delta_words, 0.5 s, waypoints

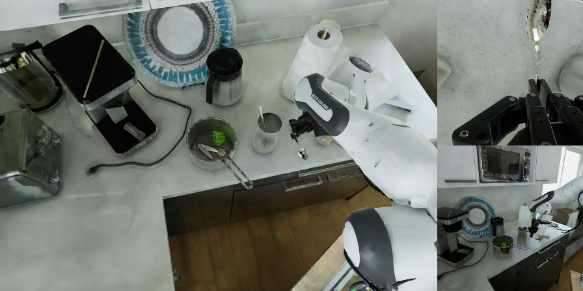R 267 873 491, -29 95 -8, -93 -30 -23, 9. Camera 930, 0 89 46, 100 1 0

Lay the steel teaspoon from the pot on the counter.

R left 4 down 26 away 18 tipaway 3 tipleft 1 close 9
